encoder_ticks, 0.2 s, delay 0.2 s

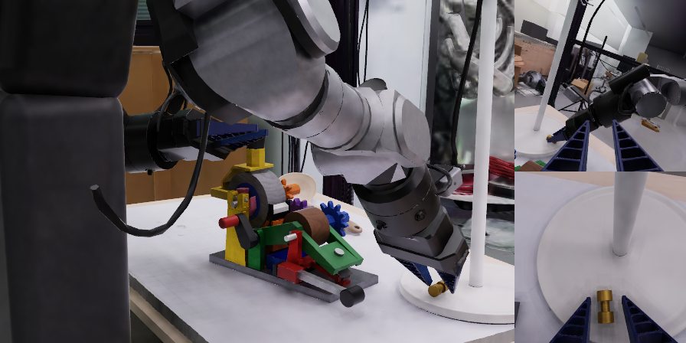R joints -12 -33 34 -85 -18 29 -70, 412 -186 30, 65 26 -72, 33 -94 -4, 34. L joints 15 24 -33 -87 -24 -52 42, 227 -7 227, 55 -81 22, -81 -45 37, 25. Camera -261 -909 385, 47 86 -21, 88 -48 0
1909,1672,2436,1077,1846,2376,1256,34,2215,2317,1670,1055,1771,1454,2526,25

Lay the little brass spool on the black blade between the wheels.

1905,1676,2437,1086,1846,2372,1254,30,2215,2317,1670,1055,1771,1454,2526,26
